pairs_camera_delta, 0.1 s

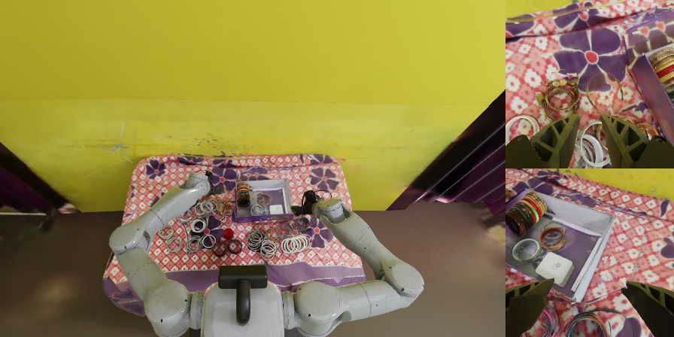R 225 169 1271, -34 -4 94, 87 -39 30, 79. L -207 109 1338, 10 15 98, 96 24 -13, 23. Camera 1279, 3 -56 -83

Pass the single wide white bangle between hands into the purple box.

R: position x=+0 y=+0 z=+0 | L: position x=-66 y=+3 z=+6 rotation rx=-1.1 ry=+2.4 rz=+4.3 grip=+1
